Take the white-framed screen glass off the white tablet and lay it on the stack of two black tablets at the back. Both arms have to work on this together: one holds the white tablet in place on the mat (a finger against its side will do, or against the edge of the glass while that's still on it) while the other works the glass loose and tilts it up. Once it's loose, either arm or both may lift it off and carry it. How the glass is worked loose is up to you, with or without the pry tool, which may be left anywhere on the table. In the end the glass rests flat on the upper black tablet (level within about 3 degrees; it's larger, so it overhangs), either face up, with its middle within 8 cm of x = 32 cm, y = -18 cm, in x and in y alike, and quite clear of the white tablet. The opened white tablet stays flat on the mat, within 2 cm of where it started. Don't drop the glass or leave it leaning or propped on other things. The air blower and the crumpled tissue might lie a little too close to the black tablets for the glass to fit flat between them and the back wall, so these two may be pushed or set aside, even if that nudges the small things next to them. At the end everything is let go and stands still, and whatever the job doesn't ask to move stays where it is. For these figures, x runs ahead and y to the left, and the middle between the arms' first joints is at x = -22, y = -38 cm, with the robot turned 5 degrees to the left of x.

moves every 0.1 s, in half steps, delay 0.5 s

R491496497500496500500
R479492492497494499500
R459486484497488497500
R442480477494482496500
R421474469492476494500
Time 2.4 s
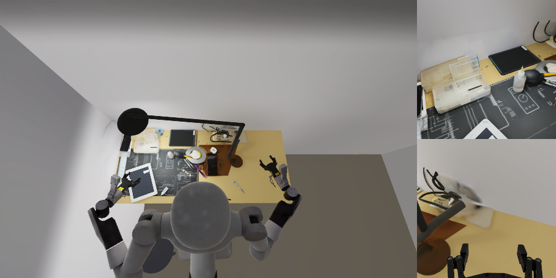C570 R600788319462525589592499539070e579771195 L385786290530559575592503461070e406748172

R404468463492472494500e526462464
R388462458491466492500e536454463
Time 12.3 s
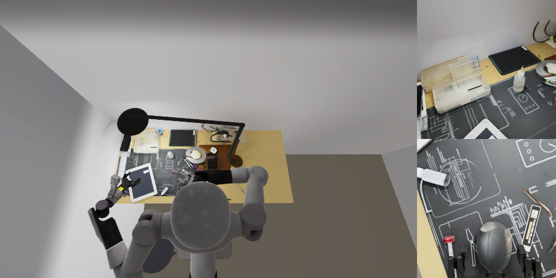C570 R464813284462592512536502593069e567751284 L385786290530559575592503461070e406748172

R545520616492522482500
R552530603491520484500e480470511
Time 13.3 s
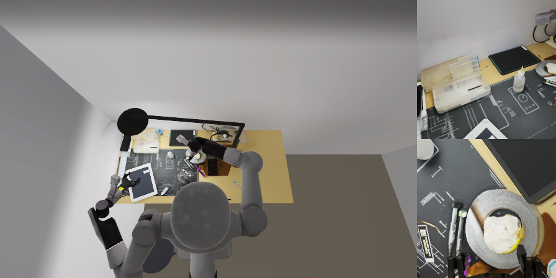C570 R479812331491599507564500577069e554729296 L385786290530559575592503461070e406748172

hold
hold
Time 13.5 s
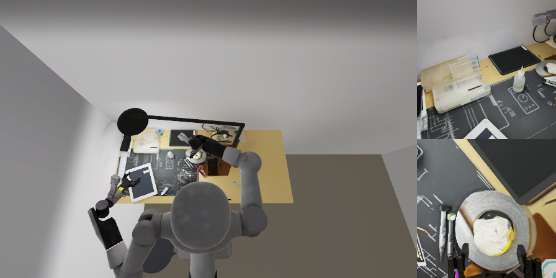C570 R480813333493600505566501575069e553729296 L385786290530559575592503461070e406748172

R495504504503498503500
R488508510506496506500
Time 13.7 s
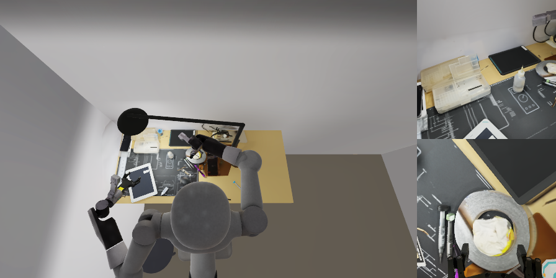C570 R480813333493600505566501575069e552727296 L385786290530559575592503461070e406748172

R479520513508492512500
R471526515511490515500e501492502
R480528509506494511500e495484504
R495522512508494504500
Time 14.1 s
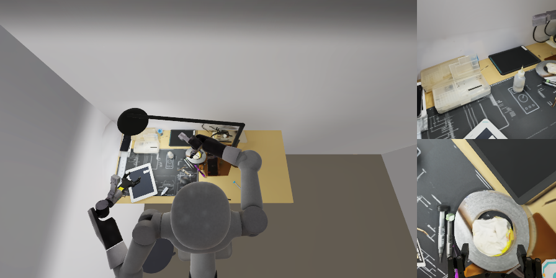C570 R480813334493600506566500576069e552727296 L385786290530559575592503461070e406748172

R497522505
R501526497
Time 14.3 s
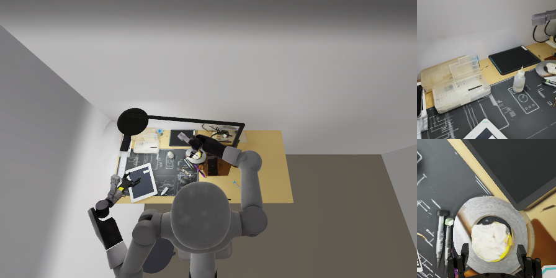C570 R478814336489599510564499577069e553727296 L385786290530559575592503461070e406748172

R502520499e490496501
R499514498e488492502
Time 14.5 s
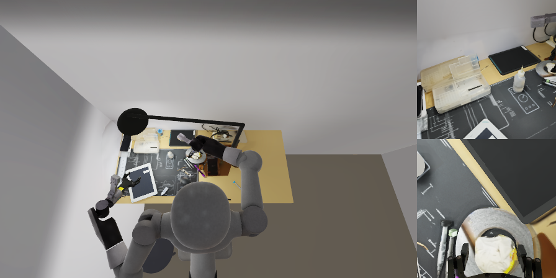C570 R475817336483598512561501579069e553727296 L385786290530559575592503461070e406748172

R501504502499500498485
R501502502500502500485
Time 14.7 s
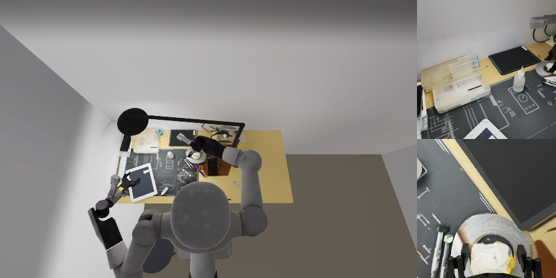C570 R474819338481597514560500580069e552727296 L385786290530559575592503461070e406748172

R500500500500500500490
R500500500500500500494
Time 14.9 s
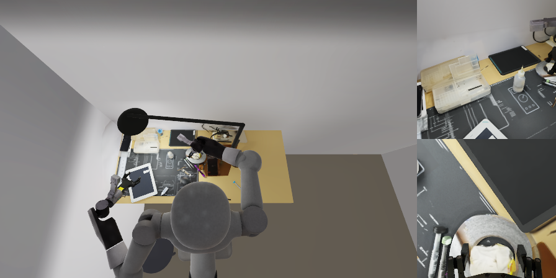C570 R474822338481597514560500580069e552727296 L385786290530559575592503461070e406748172

R500500500500500500494
R502500499500500500494
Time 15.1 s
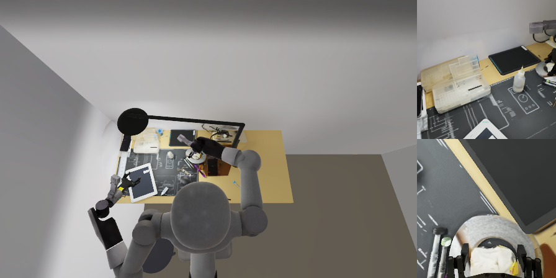C570 R474823337481597514560500580067e551727296 L385786290530559575592503461070e406748172

R500500500500500500504
hold
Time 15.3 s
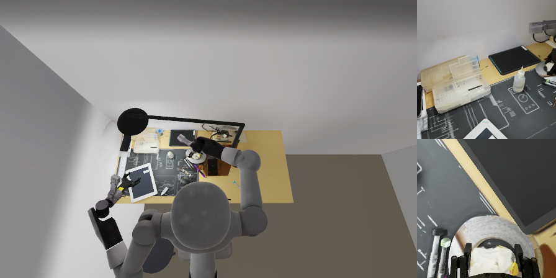C570 R474823338481597514560500580061e551727296 L385786290530559575592503461070e406748172

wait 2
R500494500
R500488500
R500476500
R500468500
R490462495
R483460487
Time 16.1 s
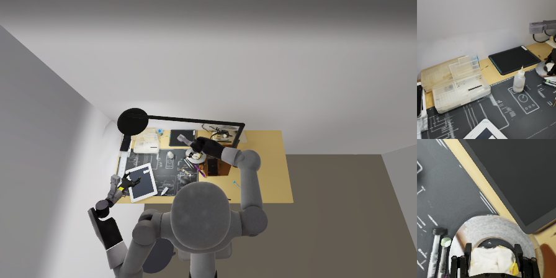C570 R474823337482597514560500580060e551727296 L385786290530559575592503461070e406748172

R483468487e493470504
R486478490e490470503
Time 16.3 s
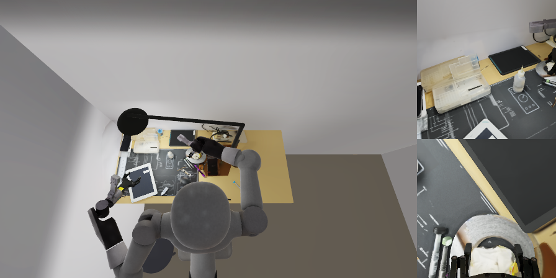C570 R474821337482597514560500580060e551726296 L385786290530559575592503461070e406748172

R495488497
R497496499
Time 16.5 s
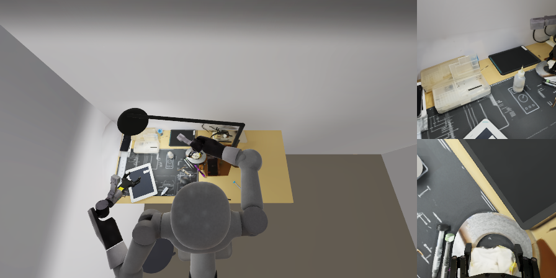C570 R474818337482597514560500580060e552724297 L385786290530559575592503461070e406748172

hold
hold
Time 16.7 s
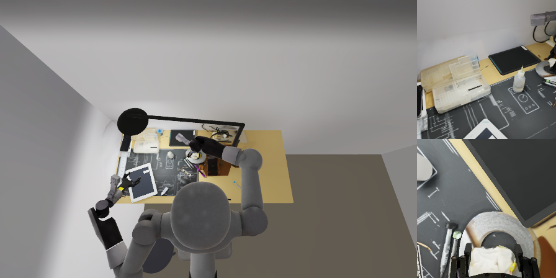C570 R473815335482597514561500580060e552722297 L385786290530559575592503461070e406748172

R485500492
R472502486503500501500
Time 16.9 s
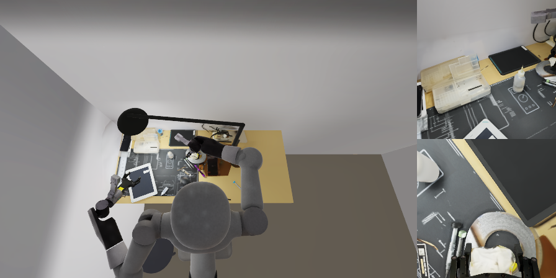C570 R472813335481597514560500580060e551720297 L385786290530559575592503461070e406748172

R440506471504500507500
R416510455505500509500
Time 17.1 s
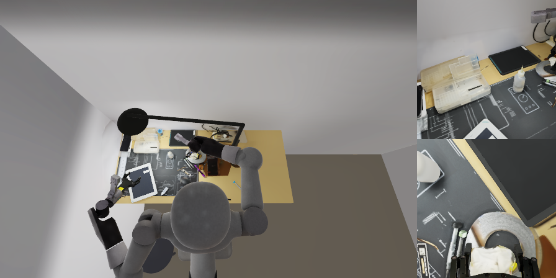C570 R471812335481597514560500580060e551720297 L385786290530559575592503461070e406748172

R400512444505498509500
R396514443506498511500
R413522452503498510500e450550480
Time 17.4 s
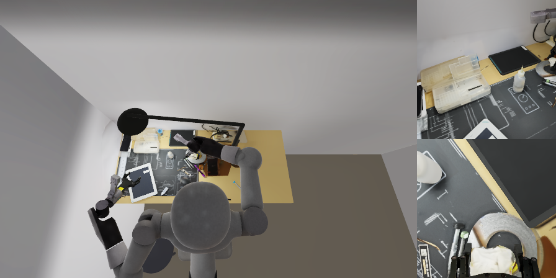C570 R470812334482597515560499580060e550720297 L385786290530559575592503461070e406748172

R431530461502498506500e455556477
R458534474
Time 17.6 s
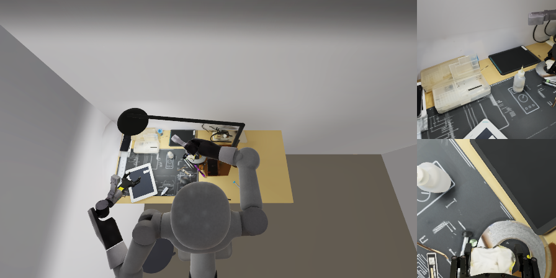C570 R463813332479596517561499579060e547721297 L385786290530559575592503461070e406748172

R473530481
R489522491e498580469
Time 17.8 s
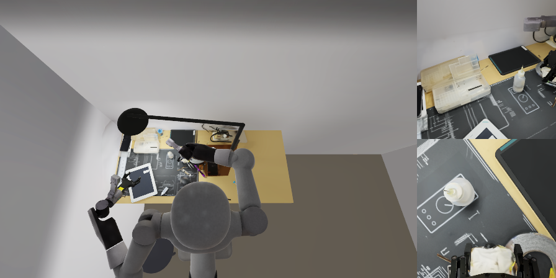C570 R453814327476595520561499579060e541724296 L385786290530559575592503461070e406748172

R491522480492502502500
R497510490
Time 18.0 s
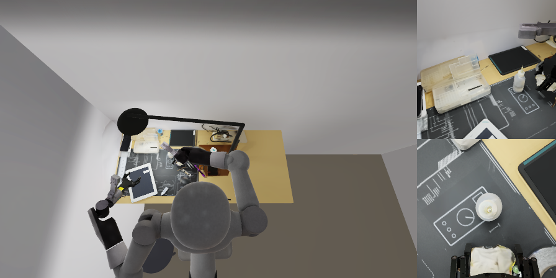C570 R445816323473594522560499580060e536729294 L385786290530559575592503461070e406748172

R499504496
hold
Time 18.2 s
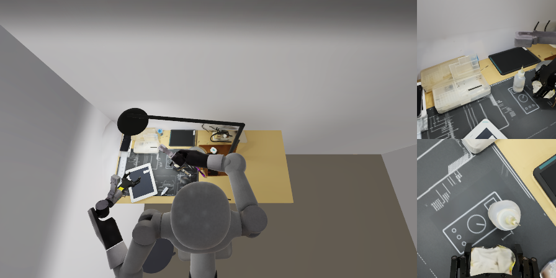C570 R441818322473593523560498580060e533735291 L385786290530559575592503461070e406748172

hold
hold
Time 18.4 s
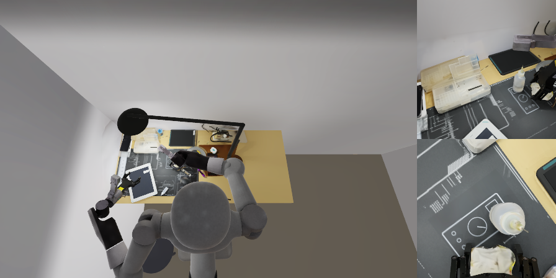C570 R440821321472594522560499580060e533742289 L385786290530559575592503461070e406748172

hold
R499500498500500500514 L497502499498496501500
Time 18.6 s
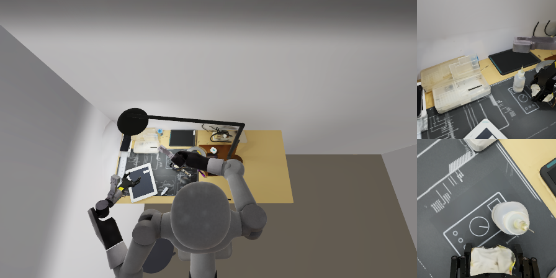C570 R440821320472594521560499580060e533743288 L385786290530559575592503461070e406748172

R499500498500500500510 L497504499496492499500
R501492497500500500507 L495506497491484499500
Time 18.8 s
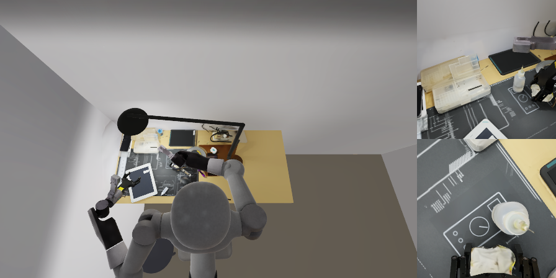C570 R440821320472594521560500580060e533744288 L385786290530559575592503461070e406748172

R503486497 L491508497489478499500
R504474494503496501500e515480514 L490512495487470498500
R505464490507492502500e521474519 L487514494482464497500
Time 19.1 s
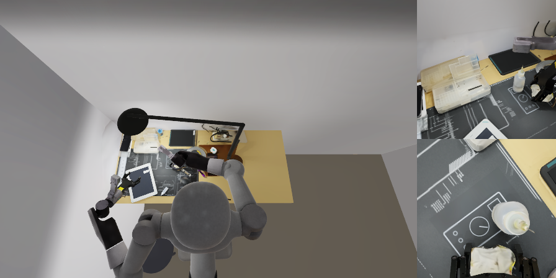C570 R440821320472594521560500580061e533744288 L385786290530559575592503462070e406748172

R500460487519482500500 L487514494480462498500
R493462479523472501500 L486514496480460498500
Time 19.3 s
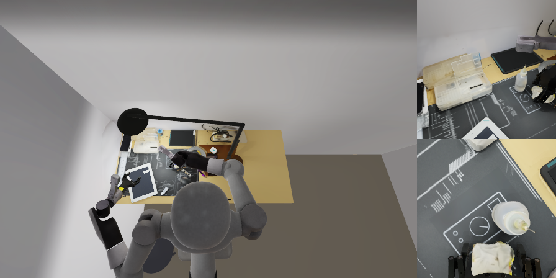C570 R440821320472594521560500580068e533744288 L385786290527560575594501465070e407748172

R482468470531460505500 L488514495480458498500
R474476466537454505500 L489512497480458498500
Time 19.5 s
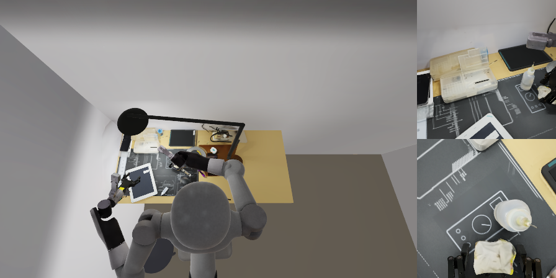C570 R440820319472594521560500580069e534743288 L383788289520564574597500474070e408749171

R470482459539450504500 L489510499482458497500e440468504
R468482460541448504500 L486518490474456498500
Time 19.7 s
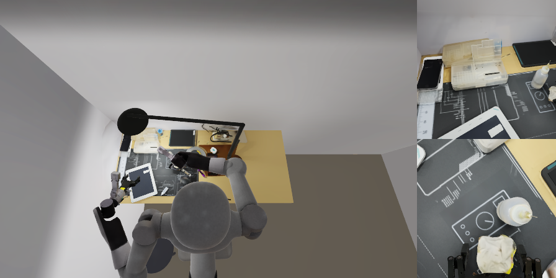C570 R440816318470593523556497583069e536741290 L382789288510569571599497489070e411751172

R471484461541450504500 L483528480468450498500e430482531
R468484460541450504500e499484504 L482534476463442495500e425490549
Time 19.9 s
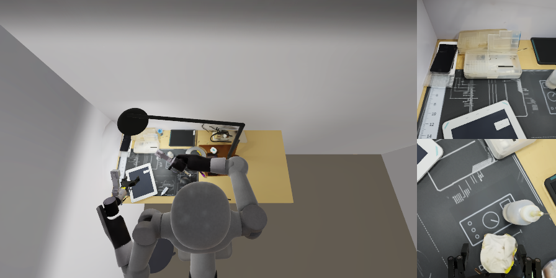C570 R439812315466590528546489588069e538739291 L379792287500575566600496505070e412755174

R466488460541448504500e497490503 L480540471464440493500e423484548
R466496458537448505500 L478550463464438493500e422476546
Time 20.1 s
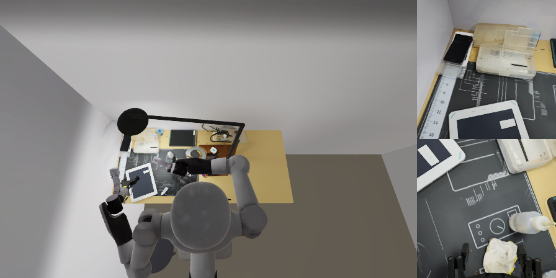C570 R435810311458584534530477593069e539737292 L378792288492578563598495519070e412757176

R466502465539450504500 L475560455472442490500e444476528
R463504470541450504500e481490500 L475564455482450489500e470482512
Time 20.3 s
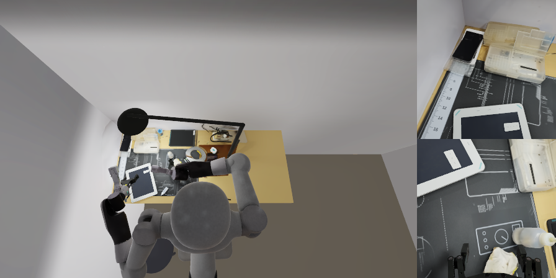C570 R432808308450578538513463592069e539734293 L377792288486579559596495529070e407754176

R461506470543448503500e484502495 L475554474502474493500
R464512472539452504500 L474548485515482495500
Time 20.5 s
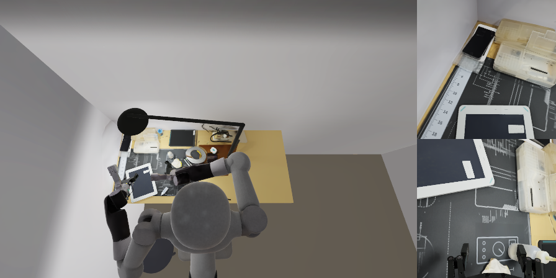C570 R428805304441570540497449586069e539731294 L375793289480582554592495540070e403754178

R463512470539452502500 L477550480517482495500
R464512472539452502500 L477546482517482495500
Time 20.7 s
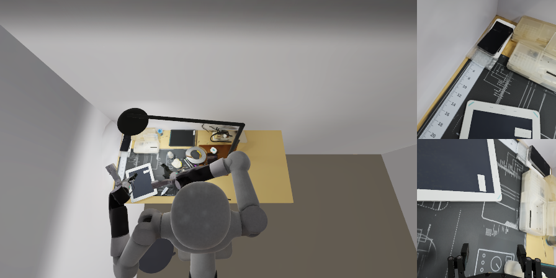C570 R423805300432563537483437576069e537730294 L373797287474585545583496556070e399752181

R469512476532460502500 L480540483513486496500
R476512483526468502500e506540487 L485534486511490496500
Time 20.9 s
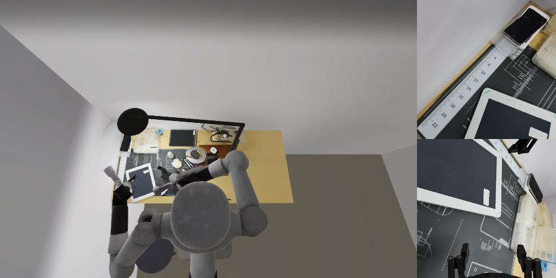C570 R419804296424556533471425560069e535728294 L370803284470588538573496568070e397751181

R481506487516478503500 L490524488508492498500
R490506495509488501500 L495518491504494499500
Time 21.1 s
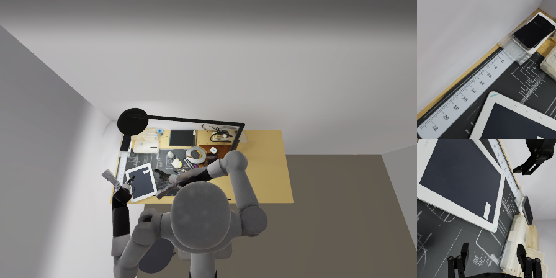C570 R414805293417550526463417541069e534729293 L367807283469585542569490572070e402752179

R495502497506492500500 L499508496
Re505510496 L501504496
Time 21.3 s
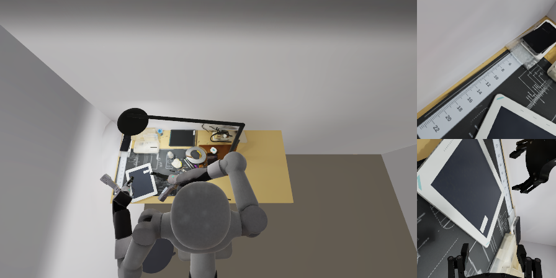C570 R410806290413546518458412521069e534732292 L364811282468583546564484575070e406753176

Re506510498
hold
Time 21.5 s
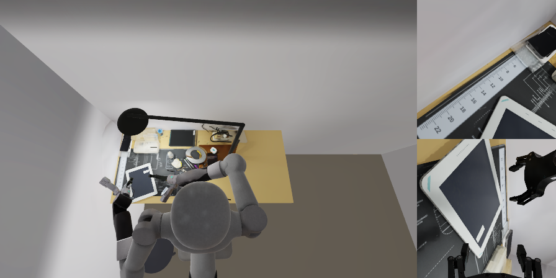C570 R408806288411543512457410509069e534736291 L363814281467581548562480576070e408753175

hold
hold
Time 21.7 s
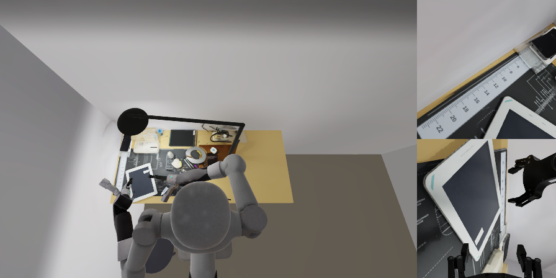C570 R407807288410543509458410504069e534737291 L362815281466580549560479577070e409754174

hold
hold
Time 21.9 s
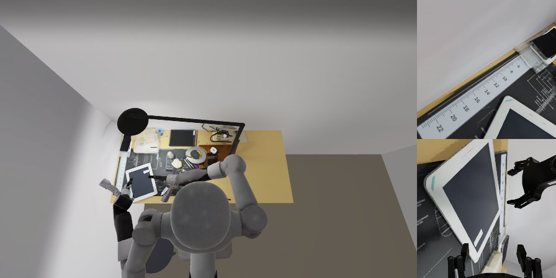C570 R407807287410543509457410503069e534737291 L362815280466580549560479577070e409754174

hold
hold
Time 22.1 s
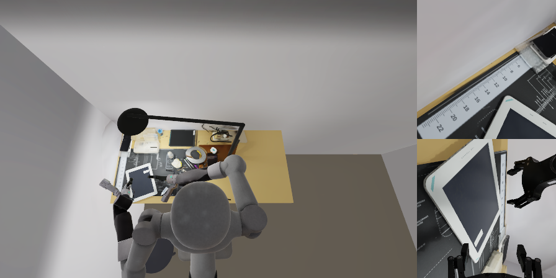C570 R407807287410543509457410503069e534738291 L362815280466581549560479577070e410754174

R498506501 L501506502
R496512501 L503512503
R493522498e503538484 L505524509
R490528495e503550478 L506530511
R493532498 L507528510
R491526499 L509522510
R487514494 L514512510
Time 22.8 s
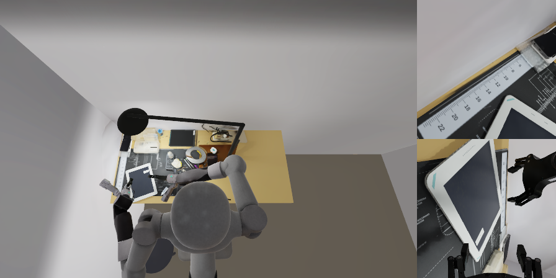C570 R407808288410543509457410504069e534739290 L362816280466581548560479577070e410754174

R484508490 L518506511
R487502492 L522502510
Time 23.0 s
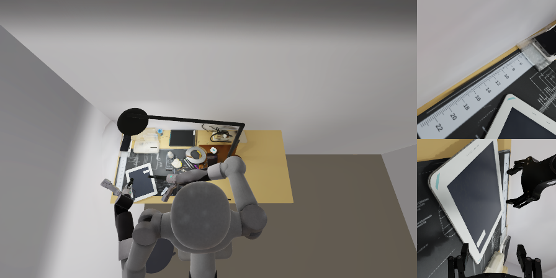C570 R406810288410543509457410502069e534742289 L363819281466581548560479577070e410755175

R489500493 L525500511
R494498496 L523500512
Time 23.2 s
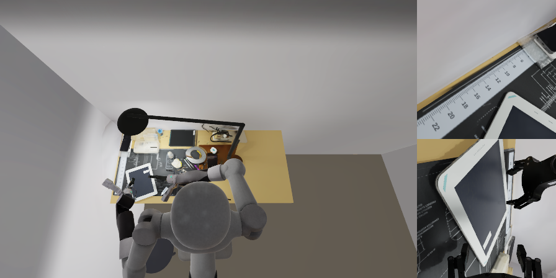C570 R405813288410543509457410503069e534746287 L363822281466581548560479577070e410755176

R496498493 L525500513
R497498490e503514491 L523498514503504497500
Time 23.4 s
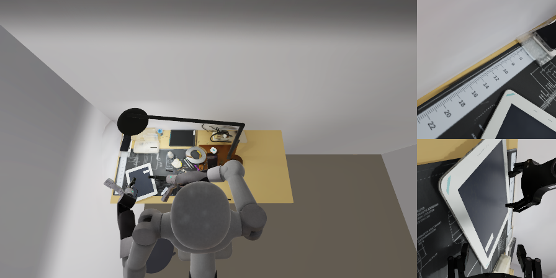C570 R404814288410543509457410503069e534748285 L365823282466581548560479577070e410756176

R497498490e503514491 L523500514503504495500
R496498489 L521494514503504495500
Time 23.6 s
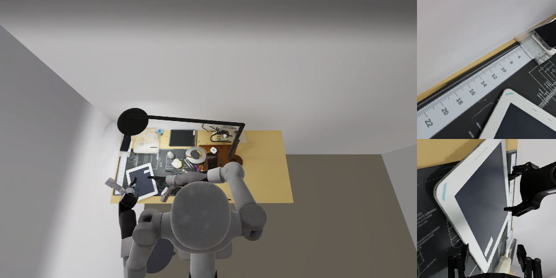C570 R403815288410543509457410503069e534751284 L366823282465581548560480578070e410757176

R496498489 L521490512504504494500
R494498487 L521486512504506494500
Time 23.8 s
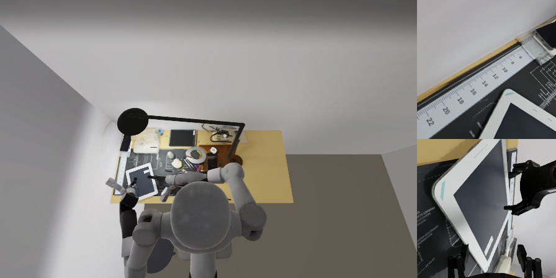C570 R403815288410543510457410503069e534752283 L366823282464581547559481578070e411757177

R494498487e505518488 L521484512503504495500
R491496486e503522484 L517488513503504497500
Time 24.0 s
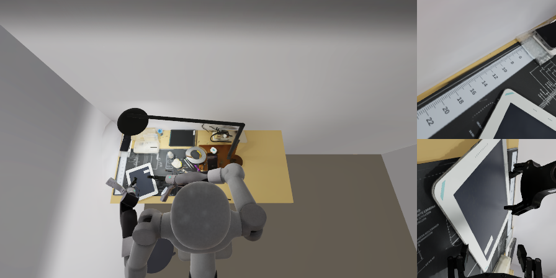C570 R403815288410543510457410503069e535752283 L366823282463580547559482578070e411757177

R491498486 L515492514505504496500
R491498484 L514496512505504496500
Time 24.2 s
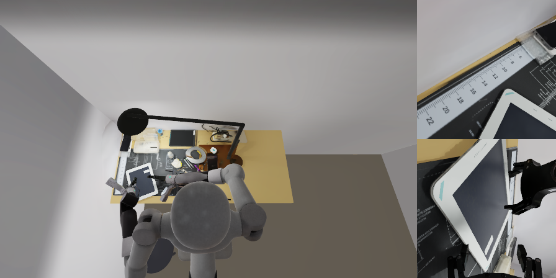C570 R403815289410543510457410503069e535753282 L366823282463581546559482579070e411757177

R488496483 L512496511503504497500
R489496480 L512498511503504495500
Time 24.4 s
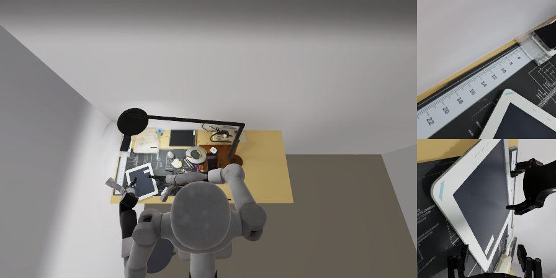C570 R403815289410543510457410503069e535754282 L366821282464581547559481578070e411757176

R492496482e497510490 L514498512503504495500
R492496482e499510490 L516498512
